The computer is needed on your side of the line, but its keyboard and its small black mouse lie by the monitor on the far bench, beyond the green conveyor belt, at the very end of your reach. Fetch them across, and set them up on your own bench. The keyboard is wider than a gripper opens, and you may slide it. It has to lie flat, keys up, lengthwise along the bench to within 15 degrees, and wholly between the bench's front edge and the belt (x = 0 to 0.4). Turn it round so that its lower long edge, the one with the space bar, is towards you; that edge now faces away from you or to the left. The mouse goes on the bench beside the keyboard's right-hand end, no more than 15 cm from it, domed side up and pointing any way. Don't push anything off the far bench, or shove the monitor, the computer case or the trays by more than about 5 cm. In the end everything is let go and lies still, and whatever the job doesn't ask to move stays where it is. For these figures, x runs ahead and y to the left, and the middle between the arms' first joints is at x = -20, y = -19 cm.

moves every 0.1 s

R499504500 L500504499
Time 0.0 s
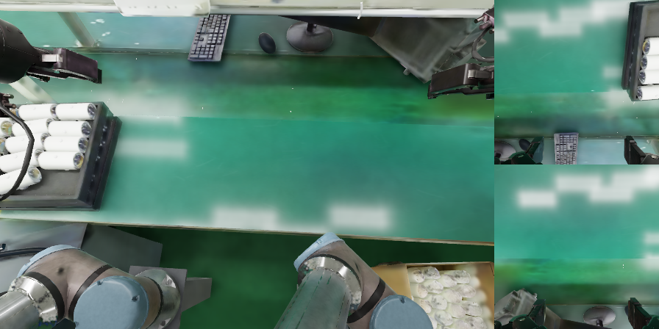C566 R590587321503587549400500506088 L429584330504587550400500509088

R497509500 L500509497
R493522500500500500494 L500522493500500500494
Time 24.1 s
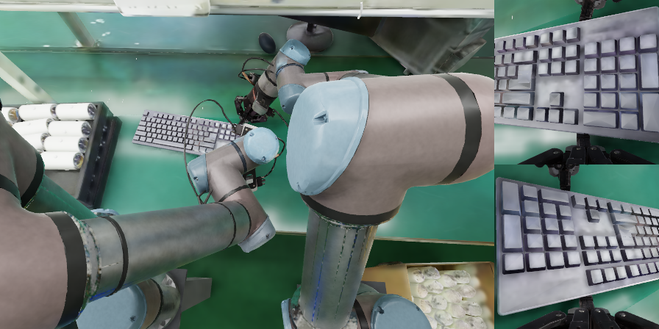C566 R494688373449585488417455533000 L486690334470592526593535485000

R497499493 L506497499501498499500
R497499494 L505497500501498499500
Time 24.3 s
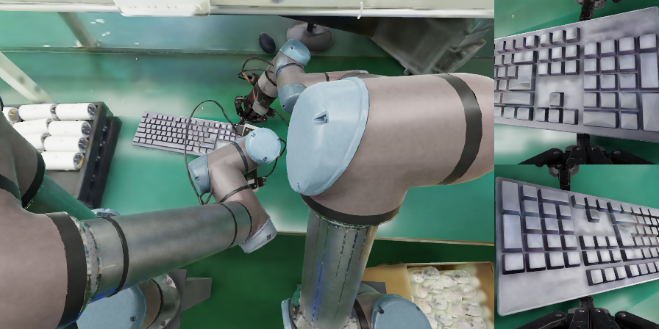C566 R494688372449585487417455532000 L487689333470592526593535486000

R497500493499497500500 L505497500
R497500493 L505497500501498499500
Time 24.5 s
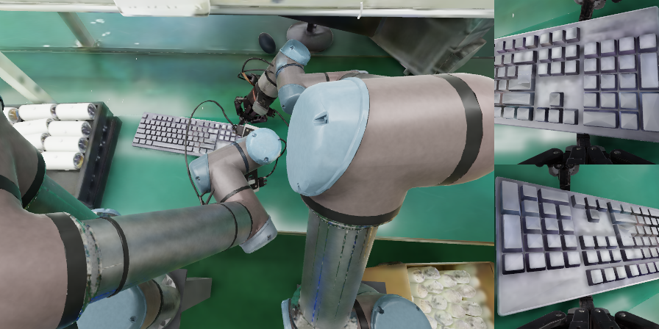C566 R494688372449585487417455531000 L487689333470592526593535486000

R497500493499497500500 L505497499501497499500
R497500493499497500500 L506497500501497499500
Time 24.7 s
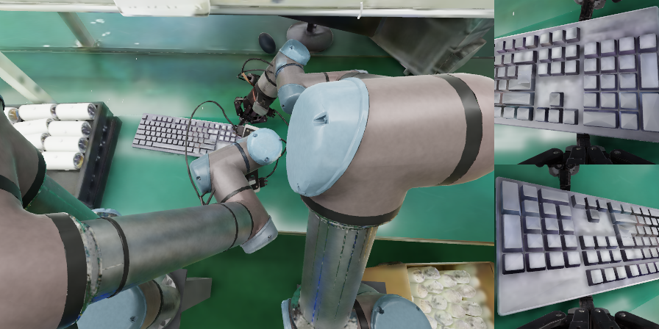C566 R494688372449585487416455530000 L487689333469592525593535487000

R497500493499497500500 L506497499501497499500
R497500494499497500500 L506497500501497499500
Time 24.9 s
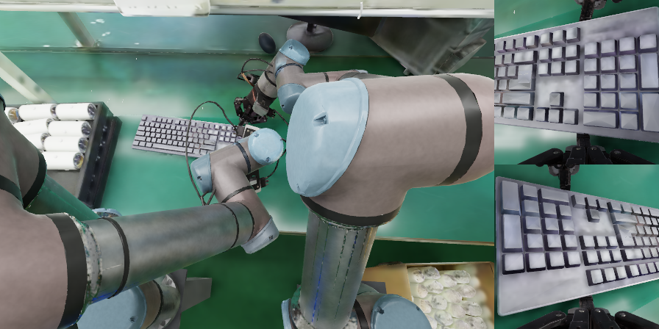C566 R493688371449585486416455530000 L488689332469592525593535489000

R497500494499497500500 L505497499501498499500
R497500494499497500500 L505497500
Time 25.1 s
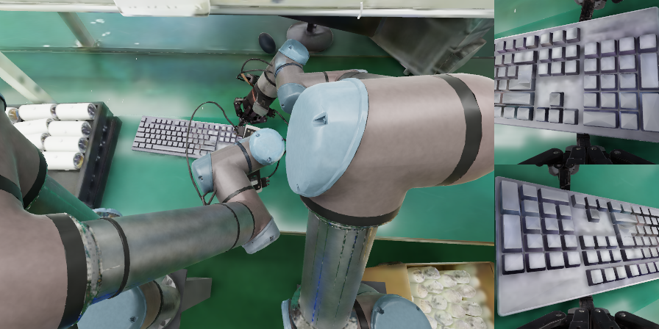C566 R493688371450585486416455529000 L488689332469592524593535490000

R497500494499497500500 L505498500501498499500
R497500494499497500500 L505498500501497499500
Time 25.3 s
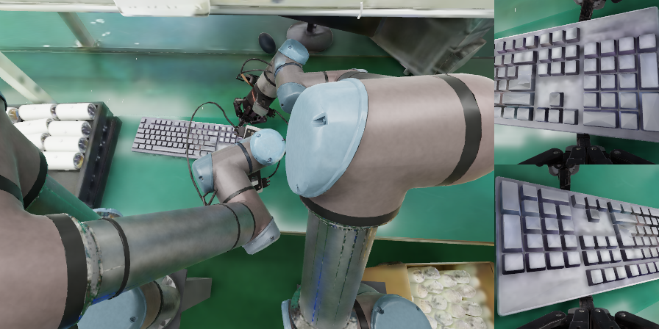C566 R493688371450585485415455528000 L488689331469592524593535490000

R497500494499497500500 L505498500501497499500
R497500495 L504498500
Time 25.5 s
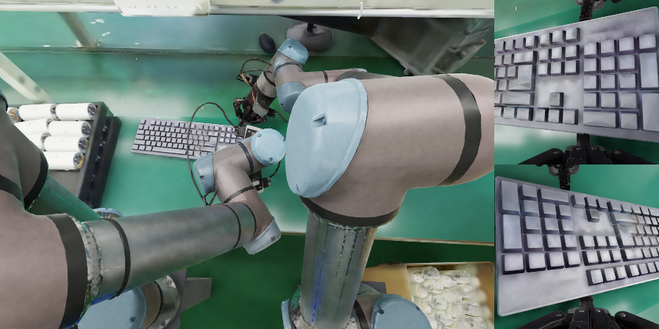C566 R493688371450585485415455527000 L489689331468592524594534491000

R497500495 L503498501
R498500496 L503498502
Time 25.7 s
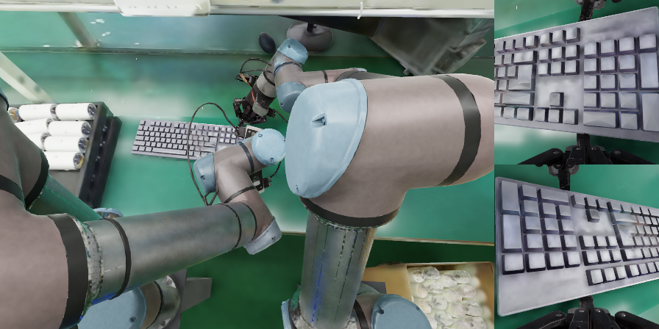C566 R493687370450585484415455526000 L489689331468592524594534492000

R498500496 L502498502
R498500496 L502498502
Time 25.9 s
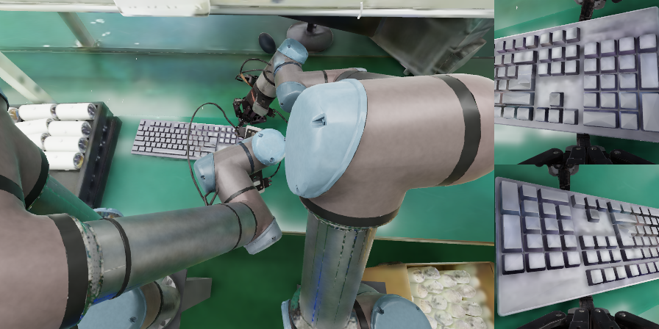C566 R493687370450585484415455526000 L489689331468592524594534492000

R498501496 L502498502
R498501496 L502498502
R498501496 L502498502
R498501496 L502498502
R498500496 L502498502
R498500496 L502498502
R498500496 L502498502
R498502497 L502500502
R498504497 L502502501
R499503504 L501500495
R500502510 L500498490
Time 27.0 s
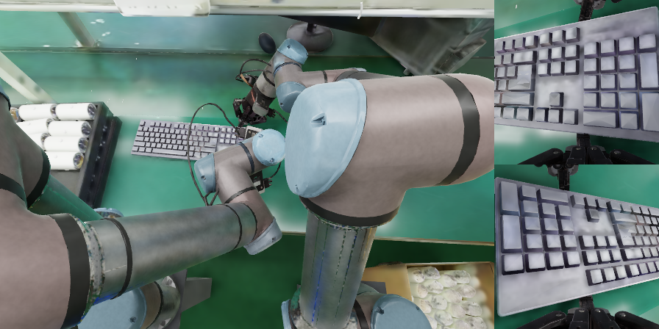C566 R493688370450585483415455526000 L489690331468592524594534493000

R501495522500499500514 L498487488
R503486533503498499500 L496477488
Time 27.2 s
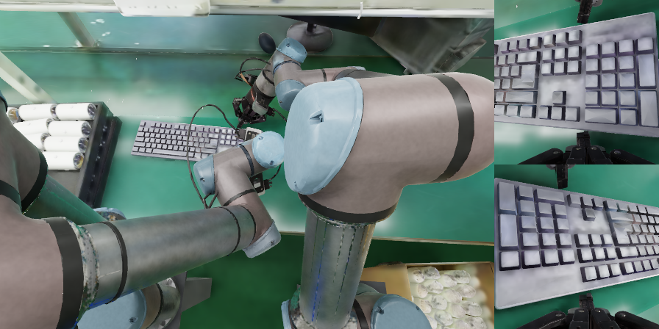C566 R493688372450585483414455526001 L489689329469592524594534493000

R507478549506497497511 L492460490
R511471561508495496511 L489446492
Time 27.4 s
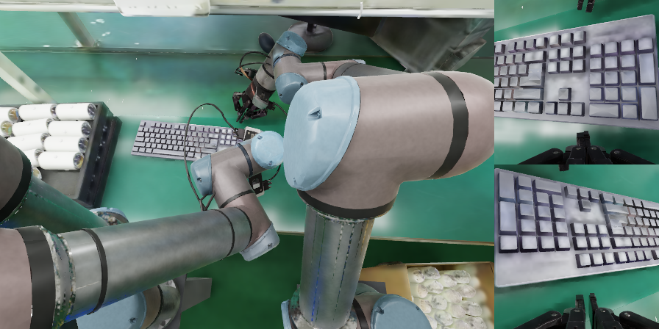C566 R493686377451586484414455524011 L488685328468592524594534493000

R517474577515491492519 L477439497
R523479589520488489512 L466436500
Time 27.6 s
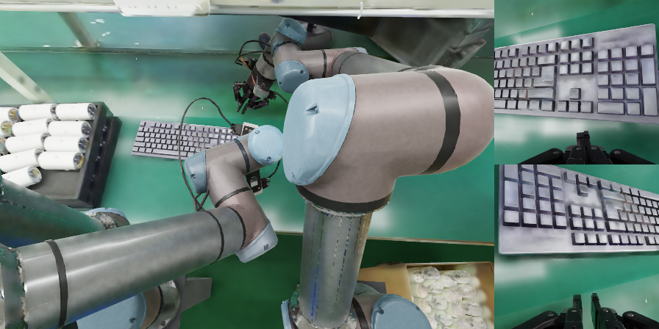C566 R495682386454588487412457519012 L486678327468592524594534493000

R529486600525485486530 L450442505
R533491607529483484531 L437449509
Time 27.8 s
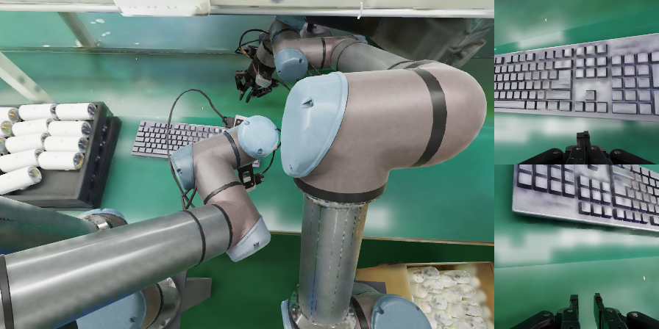C566 R498680397459591493409460510023 L481670328469592524594534493000

R534494612531482483540 L427455512
R535496614532481483532 L421460513
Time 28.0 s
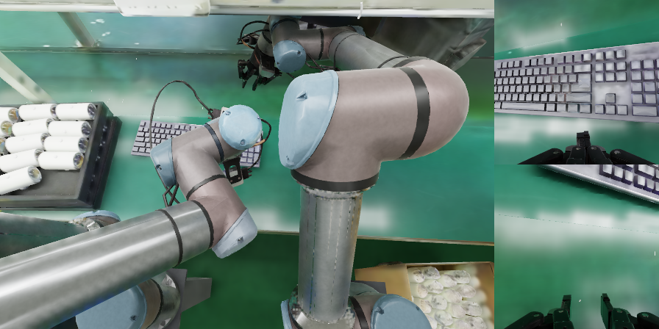C566 R502680410466594503406466498039 L473665329469592524594534493000

R536497615533480482540 L421464513
R536497616533480482532 L423467513
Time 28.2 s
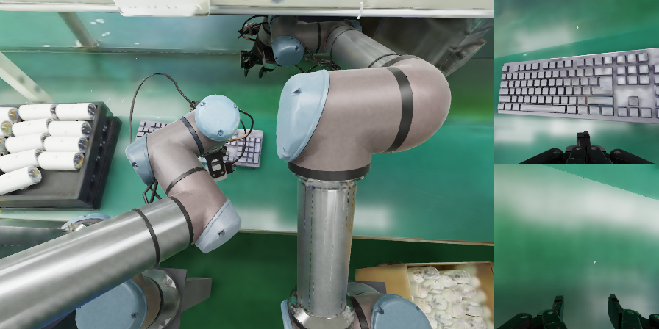C566 R506680424472595513405474486055 L464660331469592524594534493000

R536498613532481483537 L432471511
R536499610530482483529 L440475509
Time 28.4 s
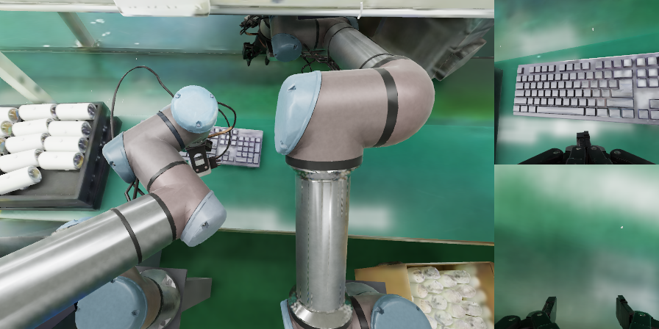C566 R509679435476595521404481478067 L457658332469592524594534493000

R532502599523486487521 L454481507
R529505589517490490513 L465486505
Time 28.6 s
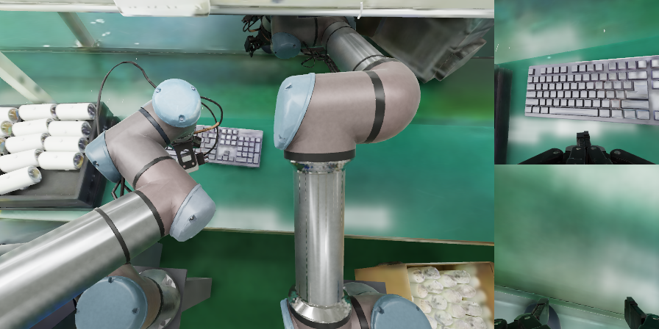C566 R514680450481593533406492468085 L449654334469592524594534493000

R524507574511494494506 L477490503
R521508562507496496500 L486494502
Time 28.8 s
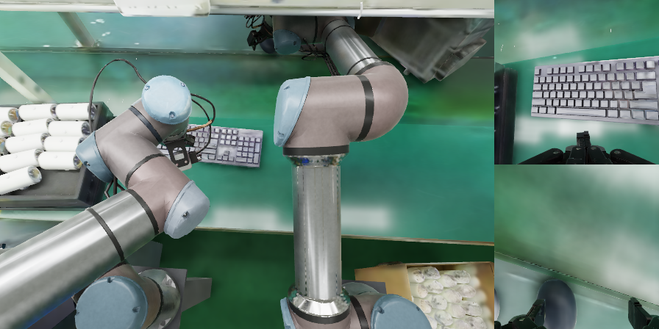C566 R517680460483591537407497464088 L446653334469592524594534493000

R516508546504498497500 L493496501
R512507533503498498500 L496497501
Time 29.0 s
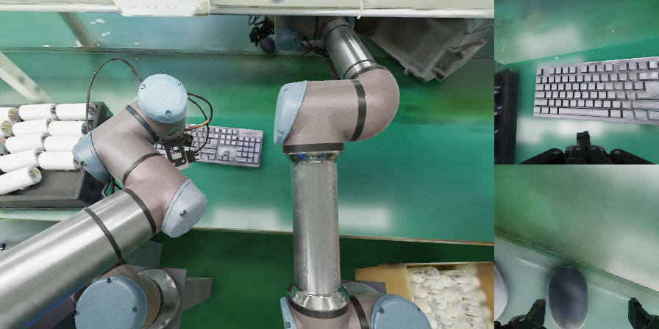C566 R519681465483591538407498464088 L445653334469592524594534493000

R508505521 L498498500
R505503512 L499498500
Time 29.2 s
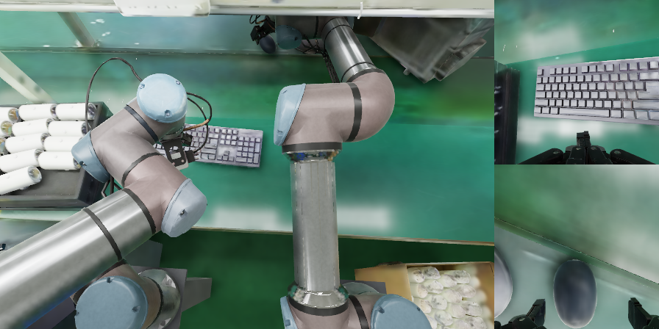C566 R520682469484590539407499463088 L445653334469592524594534493000

R504502507
R503501503
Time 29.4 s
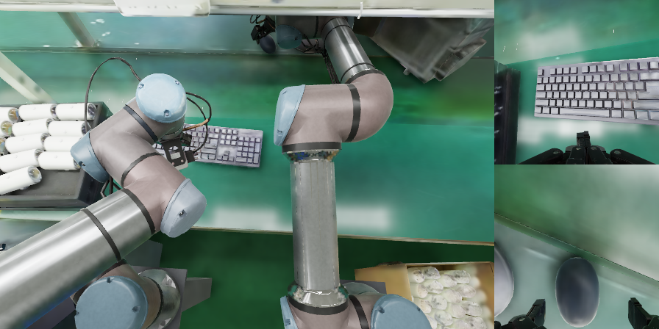C566 R520682470484590540407500463088 L445652334469592524594534493000

R502500502
hold
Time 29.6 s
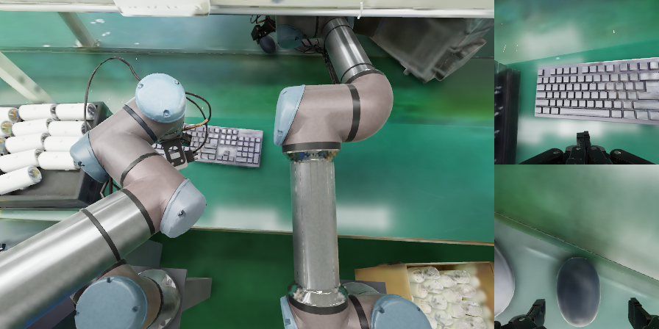C566 R520682470484590540407500462088 L445652334469592524594534493000

hold
hold
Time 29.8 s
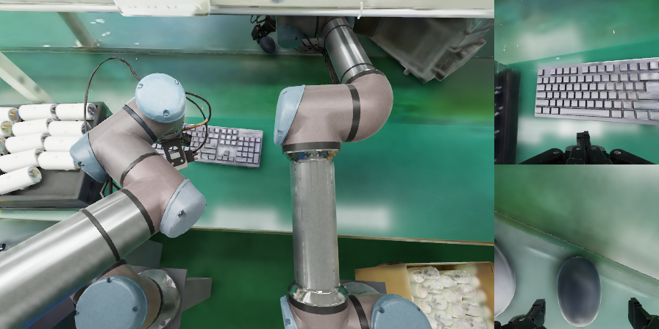C566 R521682470484590540407500462088 L445652334469592524594534493000

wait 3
R500502501502500501500
R501503502504499502500
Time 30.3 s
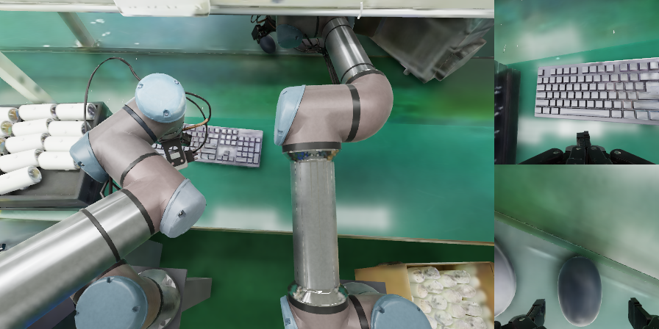C566 R521682471484590540407500462088 L445652334469592524594534493000

R501505504507498503500
R502505505510497504500
